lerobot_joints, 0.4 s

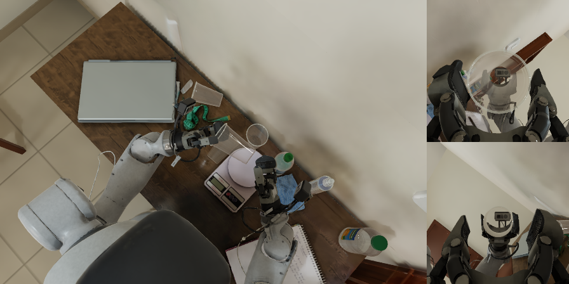R joints -79 -80 70 -93 1 -35 32, 429 21 301, 45 78 43, 61 9 -79, 85. L joints 96 -96 -103 -104 -3 -38 -51, 408 155 302, 68 -61 41, -58 -10 81, 85. Camera 212 -5 1251, 17 17 -97, 70 -71 0
{"right_j1.pos": -79.0, "right_j2.pos": -79.9, "right_j3.pos": 69.9, "right_j4.pos": -93.0, "right_j5.pos": 0.7, "right_j6.pos": -34.6, "right_j7.pos": 31.8, "right_grip.pos": 70, "left_j1.pos": 96.0, "left_j2.pos": -95.8, "left_j3.pos": -103.2, "left_j4.pos": -104.4, "left_j5.pos": -2.7, "left_j6.pos": -38.1, "left_j7.pos": -51.4, "left_grip.pos": 70}

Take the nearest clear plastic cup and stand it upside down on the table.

{"right_j1.pos": -79.0, "right_j2.pos": -80.6, "right_j3.pos": 69.5, "right_j4.pos": -92.9, "right_j5.pos": 0.2, "right_j6.pos": -34.6, "right_j7.pos": 31.4, "right_grip.pos": 69, "left_j1.pos": 96.0, "left_j2.pos": -96.0, "left_j3.pos": -103.1, "left_j4.pos": -104.4, "left_j5.pos": -2.6, "left_j6.pos": -38.2, "left_j7.pos": -51.3, "left_grip.pos": 57}
